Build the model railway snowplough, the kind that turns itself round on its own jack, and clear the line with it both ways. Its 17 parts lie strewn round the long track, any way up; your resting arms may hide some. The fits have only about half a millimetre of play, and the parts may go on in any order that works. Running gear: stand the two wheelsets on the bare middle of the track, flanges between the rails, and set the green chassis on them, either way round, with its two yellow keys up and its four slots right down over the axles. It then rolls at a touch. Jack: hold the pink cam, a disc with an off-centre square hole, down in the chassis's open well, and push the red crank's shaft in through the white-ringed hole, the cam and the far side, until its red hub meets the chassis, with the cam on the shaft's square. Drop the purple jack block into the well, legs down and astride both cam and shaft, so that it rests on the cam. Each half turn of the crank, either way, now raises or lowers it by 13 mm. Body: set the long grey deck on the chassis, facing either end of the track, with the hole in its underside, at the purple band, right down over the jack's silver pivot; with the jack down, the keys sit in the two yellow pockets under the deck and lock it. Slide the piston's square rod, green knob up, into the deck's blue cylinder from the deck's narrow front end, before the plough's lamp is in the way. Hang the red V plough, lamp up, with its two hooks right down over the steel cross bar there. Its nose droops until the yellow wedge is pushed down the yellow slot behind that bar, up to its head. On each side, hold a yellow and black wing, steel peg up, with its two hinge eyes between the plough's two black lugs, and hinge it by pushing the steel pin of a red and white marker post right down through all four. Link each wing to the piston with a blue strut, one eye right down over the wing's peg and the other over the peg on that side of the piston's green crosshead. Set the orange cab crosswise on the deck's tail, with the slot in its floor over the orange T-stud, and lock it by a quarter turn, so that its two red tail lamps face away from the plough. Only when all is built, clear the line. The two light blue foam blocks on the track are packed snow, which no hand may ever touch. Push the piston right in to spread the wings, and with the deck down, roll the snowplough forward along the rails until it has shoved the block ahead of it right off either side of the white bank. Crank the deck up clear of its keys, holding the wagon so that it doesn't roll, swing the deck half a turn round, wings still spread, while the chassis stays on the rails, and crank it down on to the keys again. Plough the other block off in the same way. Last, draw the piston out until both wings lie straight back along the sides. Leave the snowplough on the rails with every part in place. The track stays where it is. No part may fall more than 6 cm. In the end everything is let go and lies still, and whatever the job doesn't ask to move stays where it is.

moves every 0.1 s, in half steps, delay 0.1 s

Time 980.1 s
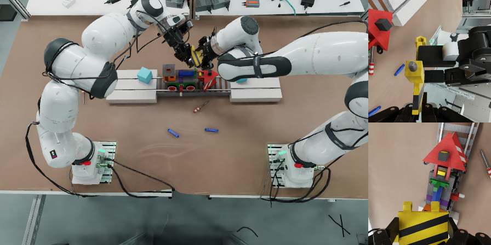C569 R511716413455585528511536407075e621619323 L505714401554551433545415472005e419641347

R502500502500500500512
R502500502500500500512
R502500502500500500507
hold
L506502498
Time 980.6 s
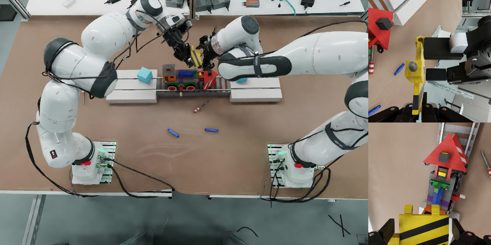C569 R511716414455585528511536407087e621619323 L504714402554550433545415472005e419641348

R498500498 L506502498
R498500498 L506502498
R498500498 L506502498
R498500498 L504500500
R498500498 L504500500
R498500498
R498500498
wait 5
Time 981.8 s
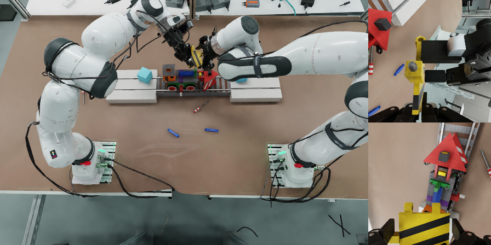C569 R511716413455585528512536408087e621618322 L505714401554551433545415472005e419641347

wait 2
R508484494
R516470490
R524454486
R530444482
R536438478 L498516518514508492495
R540438476 L498532538526516482495
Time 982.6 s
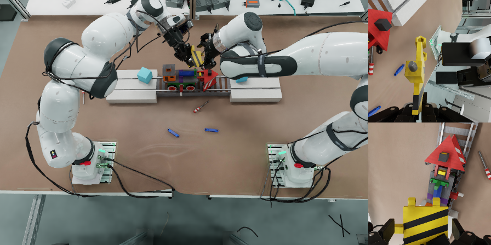C569 R513710412455585527512536408087e624618319 L505714402554551433544415471005e419641348

R544440464500498494500 L497552562544530470495
R546444454502496488500 L495568580556540465495
R523488438506490470500 L493578596564548463495
R501534428512484452500 L493582600566552463495
R477572420515482440500 L495582602566556463495
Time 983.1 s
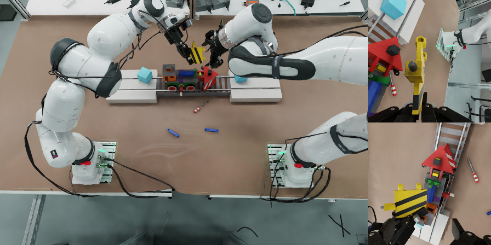C569 R519701404462589526520535409087e629616311 L505723412554559440520422441005e421645351

R457588422513480436500 L497580600564560463495
R445592431509478436500 L497578600564562465495
R437592443505476436500 L497578602562564467495
R432602453501478440500 L495578602562564469495
R428614455499480442500 L495578602562566471495
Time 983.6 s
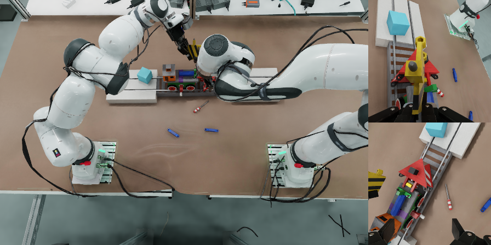C569 R516716385498595530549527417087e620618315 L504737430550571450478454414005e424656359

R430636461498484452500 L495590596558564473495
R432652465498486458500 L497600590552560476495
R440668473498488466500 L497618568538546484495
R448674480498490470500 L498632548526534488495
R454670484500492474500 L500628526514522494495
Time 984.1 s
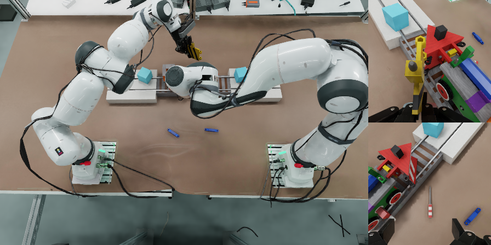C569 R509740374524593529564507424087e601628332 L504753444545579459445489417005e425668367

R458664488500494476500 L500618512508514496495
R466648494502496482500 L502590504504508498495
R472632502504498486500 L502568498502506498495
R484606514506498492500 L500538500
R494584524506500496500 L496516504
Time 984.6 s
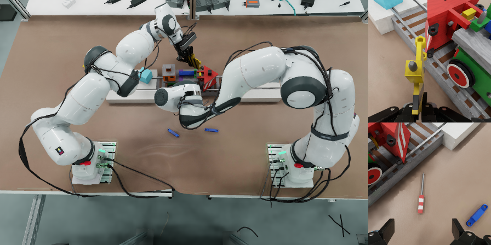C569 R506767370535590527568495427087e584642341 L505773445544581460440493420005e427678370

R494554522508500498500 L494504508
R488534518508500502500 L494500508
R482520512508500504500 L492502508
R480516508508500504500 L492504508
R482516508508500504500 L492504506
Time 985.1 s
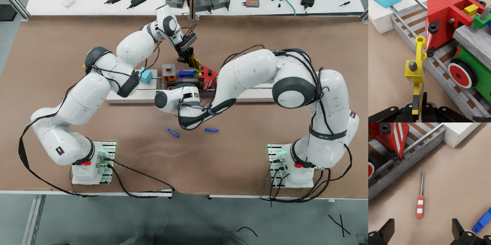C569 R508773372538588527568493427087e581647343 L506774445544581460439494421005e427679370

R482518508508500504500 L494504504
R484520506506500504500
R488518504
R494512502 L502500496
R498504502 L502500494
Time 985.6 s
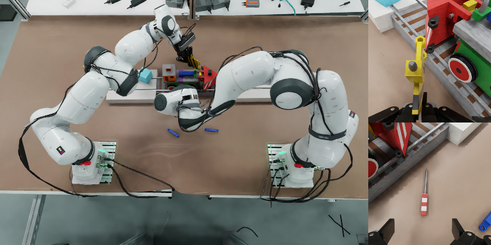C569 R506775373537588530568496427087e580648342 L505775446544580460439494421005e426680371

L500498496
R500494502 L498498496
R502496500
R502496500
R504496498
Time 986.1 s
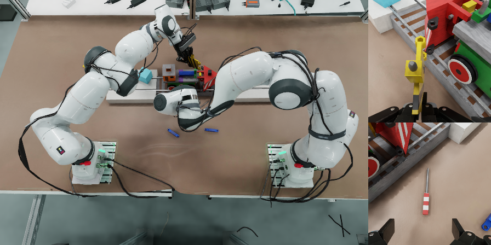C569 R505776373536588530568497426087e579649343 L505775446544580459438494422005e426680371

R504498498
R504498498
R504498498
R504498498
R504498498
R504498498
R504498498
R504498498
R504498498
R504498498
R504496498
R504496500
R502496500
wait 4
R504506500498500500460
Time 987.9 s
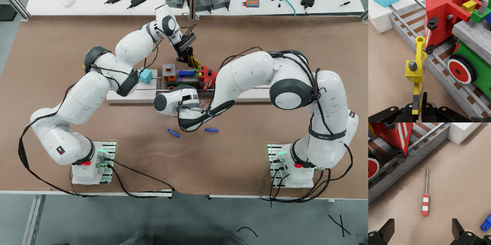C569 R505775373536588530568497427087e580648343 L505775446544580459438494422005e426680371

R506512502498500500460
R506512502498500500460
R504516504498500500472
R504518506498500502487
R502516506
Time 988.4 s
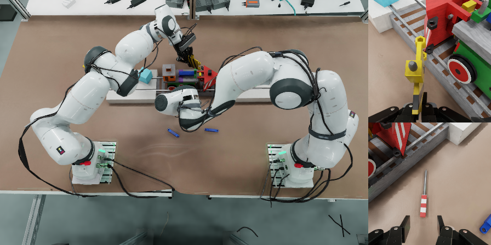C569 R507776373537588530568496426044e580648343 L505775445544580459438494422005e426680371

R502520508
R502522510
R500518508
R500520508
R500524510
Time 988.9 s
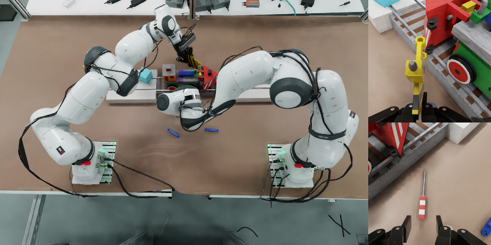C569 R508778373537588529568496426042e580648343 L505774445544580459438494422005e426679371

R500524510
R500526512e488510496
R500528512e488512496
R498528512
R498528506
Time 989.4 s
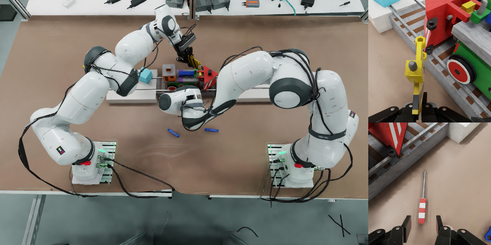C569 R510780375536589529567496426042e580648344 L505774445544580459438494422005e426679371

R498528504
R496528504
R496530506
R496532506
R494532506
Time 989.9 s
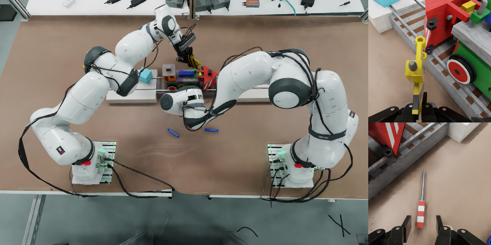C569 R511782376536589529567496426042e580649344 L505774445544580459438494422005e426679371

R492528506
R490522506
R490518506
R488516506
R488516504
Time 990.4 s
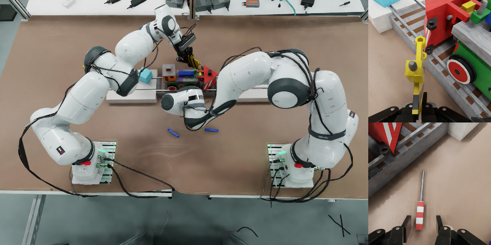C569 R512784376536589528567496426042e580649344 L505774445544580459438494422005e426679371

R490512504
R490508504
R490502504
R494498504
R498496502
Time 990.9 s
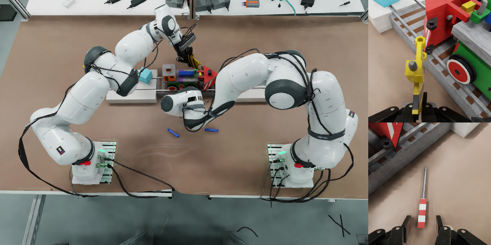C569 R510787376536589529568496427042e578651344 L505774445544580459438494422005e426679371

hold
R504498500
R506498500
R506498500
R506498500
R504498498
R504498498
hold
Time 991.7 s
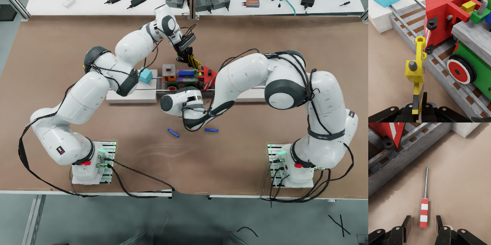C569 R510786377536589529568496427042e578651344 L505774445544580459438494422005e426679371

hold
hold
R502498498500500500460
R500498498500500500460
R500498498500500500460
R500498498500500500476
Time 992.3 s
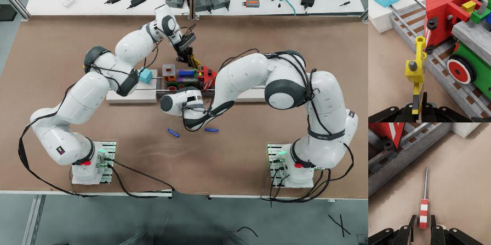C569 R510786377536589529568496427018e578651344 L505774445544580459438494421005e426679371

R500498498500500500490
R500498498500500500490
R500498498500500500490
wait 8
R502466502
R502432502
R502390508500502506490
R506358512498504512490
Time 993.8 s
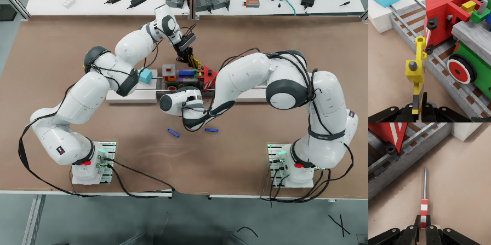C569 R510782377536588530568497426011e580649343 L505774445544580459438494422005e426679371

R514344516494506520490
R526342518490506524490
R530344518490506526490
R528350518490506528490
R524356518490506530490
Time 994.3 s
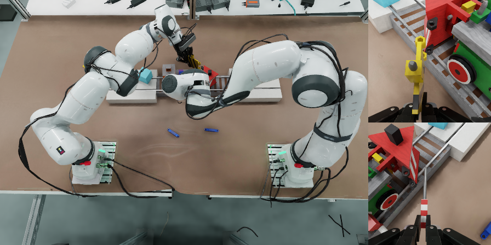C569 R509753383527591530564506423011e593634338 L505774445544580459438494422005e426679371

R518360518490506532490
R516360520488504534490
R512360522490504534490
R512376534488508544490
R512390544488512552490
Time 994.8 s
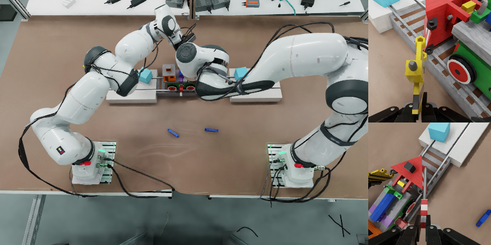C569 R512726388512596526557515419011e609623328 L505774445544580459438494422005e426679371

R515424562483516564490
R521450576481518570490
R525474588479522576490
R527488594479524578490
R525492592479524574490
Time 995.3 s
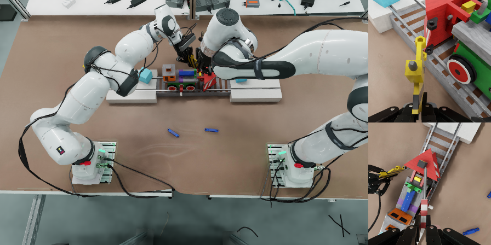C569 R514714399475596513538522410011e621618320 L505774445544580459438494422005e426679371

R523492590479524570490
R519488588479522566490
R515484588479522562490
R513486590479520560490
R511492592477518558490
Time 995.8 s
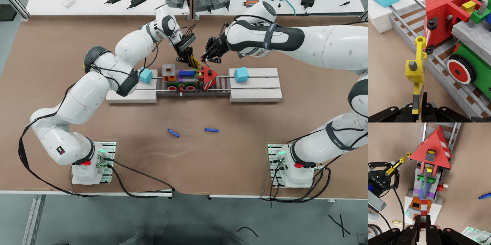C569 R518713412439579504516517403011e624618322 L505774445544580459438494422005e426679371

R509500592475516556490
R507502598475516556490
R503518594480512548490
R499536586484510540490
R495550570492508526490
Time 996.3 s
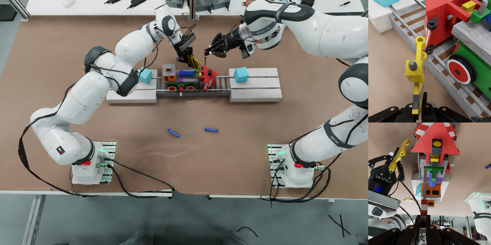C569 R522714422417556497504502400011e623620331 L505774445544580459438494422005e426679371

R489554556500506516490
R490536544504506510490
R490512538506506508490
R492496536506506508490
R494488536506506506490
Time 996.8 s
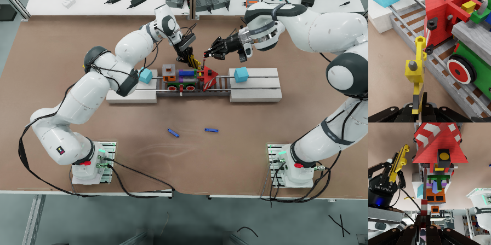C569 R521723426414551495504497400011e620623339 L505774445544580459438494422005e426679371

R494490534506506506490
R496492532506506506490
R498496528506506504490
R502504524504504502490
R502508518
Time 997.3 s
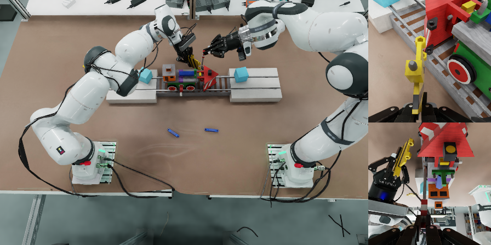C569 R520721428412548498502499400011e620623340 L505774445544580459438494422005e426679371

R502508512
R500504506
hold
hold
R500496496
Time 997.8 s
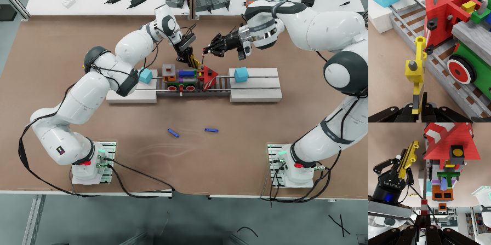C569 R521722430412548499501500400011e619624341 L505774445544580459438494422005e426679371

R500498496
R500498494
R500498494
R500498494
R500498496
R502498496
R502498496
R502498496
R502498496
R502498496
R502498496
R502498496 L502502498498500498495
R502498496 L504502494
R502500496 L506502490
R502500496 L506502488
L506500486
L504500486
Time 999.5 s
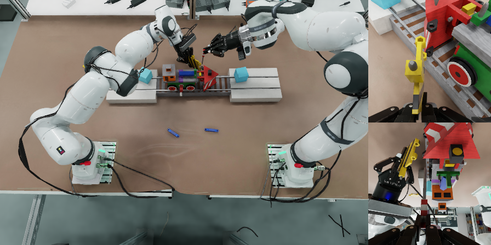C569 R521722430412548499501500400011e620624341 L506775444545579459438494422005e426680371

L504500484
L504498484
L504498484
L502498484
L500498484
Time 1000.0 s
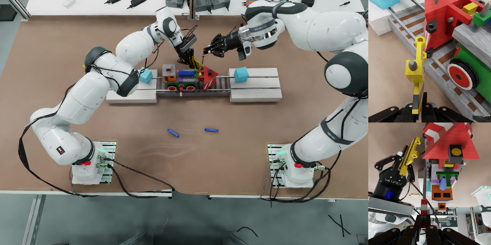C569 R521722430412548499501500400011e620624340 L507776443545579458438494422005e426680371

L500498486
L500498488
L500498488
L498496490
L498496490
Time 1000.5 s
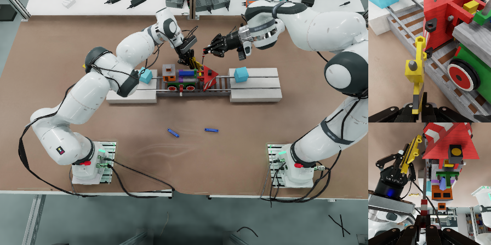C569 R521722430412548499501500400011e620624340 L507777443545579458438494422005e427680370

L498496490
L498496490
L498496490
L498494490
L498494490
L498494492
L498494496
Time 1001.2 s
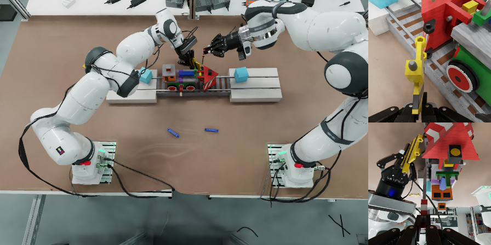C569 R521722430412548499501500400011e620624340 L507777442545579458438494422005e427679370

L496498502
L496500506
L496502506
L498502506
L498502504
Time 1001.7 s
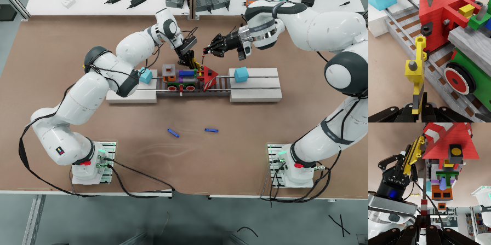C569 R521722430412548499501500400011e620624340 L507776441545579458438494421005e427677369

L500502504
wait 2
L500502502500502500495
L502504500
L502504500
L502506500
L502506500
L502506500502502502495
L502504500504502502495
L502504500506502504495
L500502498508502504495
L498500498510500506495
L496498496510500506495
L492496494510500508495
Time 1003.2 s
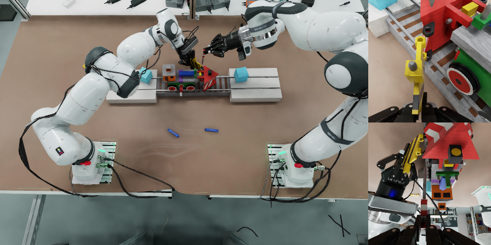C569 R521722430412548499501500400011e620624340 L508776442544581461438497422005e428677368

L490496490508500508495
L488494490508500508495
L488494488508500506495
L488494488508500506495
L488494486506500506495
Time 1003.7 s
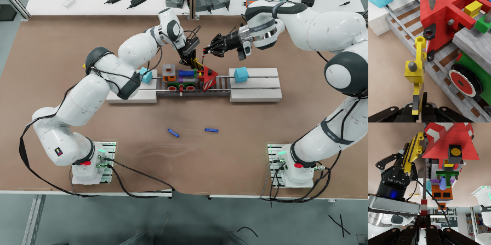C569 R521722430412548499501500400011e620624340 L509776442542584466437499422005e430675365

L488492484506500506495
L486492484504500506495
L486490482
L486492484
L486494486
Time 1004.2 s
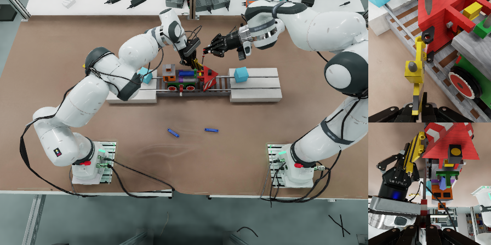C569 R521722430412548499501500400011e620624340 L509775442540586469437501422005e431672363

L488494488
L488494490
L488494490
L490494490
L494494492
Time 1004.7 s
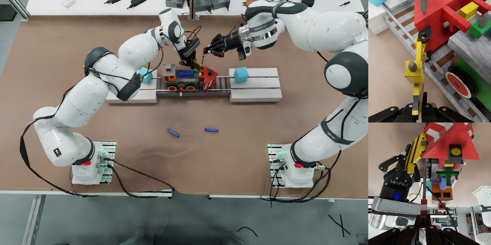C569 R521722430412548499501500400011e620624340 L508775441539586469437500422005e431671363

L498496494
hold
hold
hold
hold
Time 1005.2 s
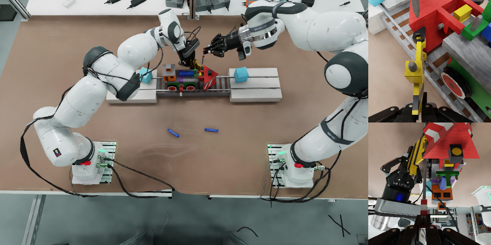C569 R521722430412548499501500400011e620624340 L507774440539587469438500422005e431669362

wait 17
L500500502502500500495
L502498504506500500495
L502498504
hold
hold
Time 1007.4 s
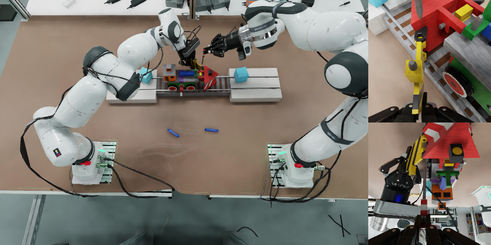C569 R521722430412548499501500400011e620624340 L508774441539587470438501422005e431669362

hold
hold
L498500496
L496500496
L494500496
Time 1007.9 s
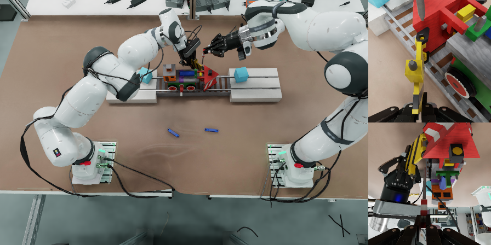C569 R521722430412548499501500400011e620624340 L509774441539587471437503422005e431669361

L494500496
L494498496
L496498498
L496498498
hold
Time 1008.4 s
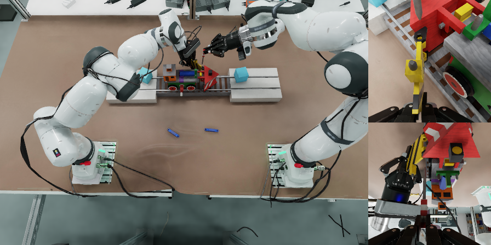C569 R521722430412548499501500400011e620624340 L508774441539587471437502422005e431669361

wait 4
L502500500498500500495
L504502498496500500495
L504502498
L504502498
L504502498
L504502498
L504502500
L504502502
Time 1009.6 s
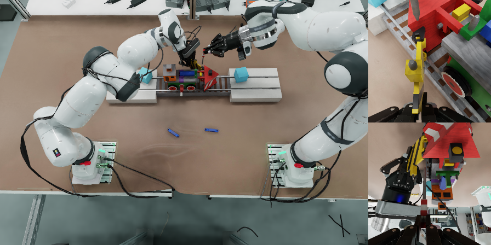C569 R521722430412548499501500400011e620624341 L508774440539587471437502422005e431668361

L504502504
L504502506
L504504506
L504504506
L502504504
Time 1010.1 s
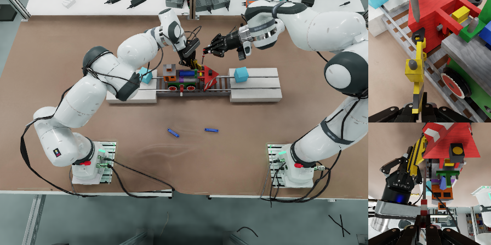C569 R521722430412548499501500400011e620624341 L508773440539587470437501422005e431669361

L502504502
hold
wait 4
R502514500500498500490
R504530500500496498490
R506538500
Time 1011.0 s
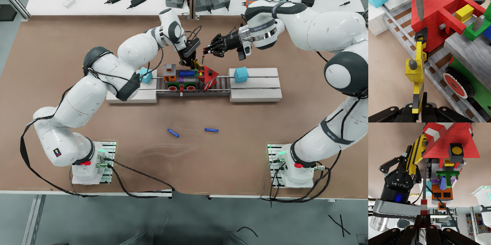C569 R521723430412548499501500400011e619624341 L508774440539587470438501422005e431670362

R506540500502494498490
R504528500504494500490
R502516500504494500490
R502504500506494502490
R502498500506496502490
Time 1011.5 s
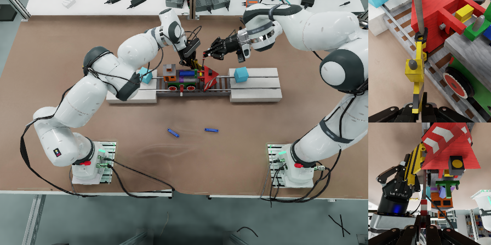C569 R521728430413550498502498400011e618626344 L508774440539587470438501422005e431670362

R502496498506496502490
R504498498504496502490
R504498496
R502498496
R502498496
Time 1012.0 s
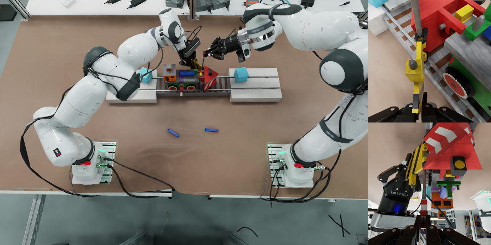C569 R521728430413549498503500400011e618626344 L508774440539587470438501422005e431670362

R502500496
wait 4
R502506498
R502508498
R502510498
R502510500
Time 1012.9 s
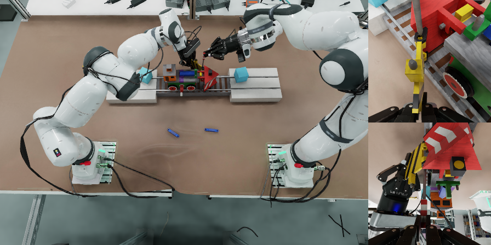C569 R521728430413549497504500400011e618626344 L508774440539587469438501422005e431670362

R502510500
R502510500
R500510500
R500510502
R500514502
